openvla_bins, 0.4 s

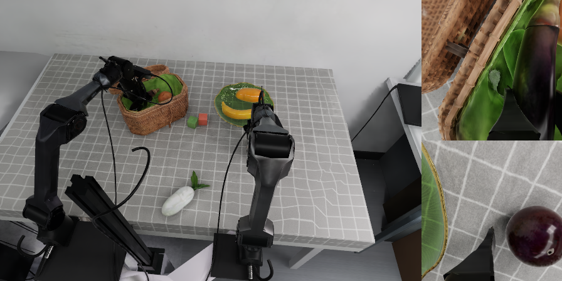R 165 23 1032, 4 49 87, 29 83 -48, 86. L -278 -151 1093, 6 39 92, 89 39 -23, 37. Camera 897, 0 -57 -82

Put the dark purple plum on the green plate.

128 129 128 128 128 128 212 127 129 128 128 128 128 0
